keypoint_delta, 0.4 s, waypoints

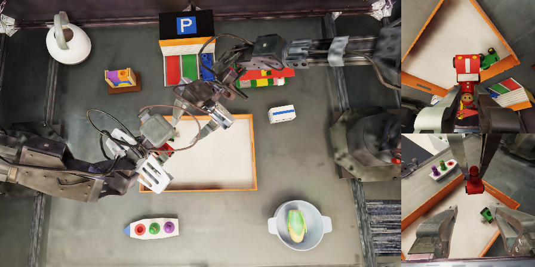R -50 600 139, -60 50 -63, -72 0 69, 55. L -104 592 91, 34 87 36, -73 -1 68, 17. Camera 725, -2 98 22, 100 2 0

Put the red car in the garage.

R490497490503501498495497503 L501502500510500490489500509
